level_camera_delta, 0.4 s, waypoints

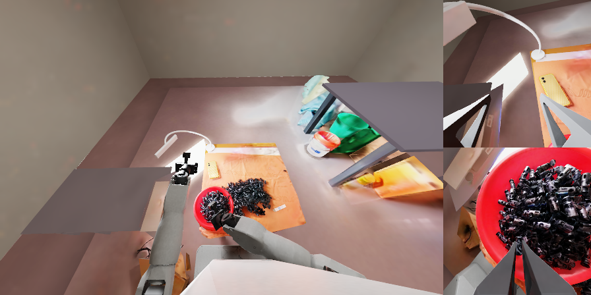R -45 881 157, -40 88 27, 76 16 63, 10. L -228 714 447, -9 58 81, 99 15 0, 89. Base. Camera 938, 0 77 64, 100 0 0

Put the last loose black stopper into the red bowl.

R493509498499498501490 B500500500
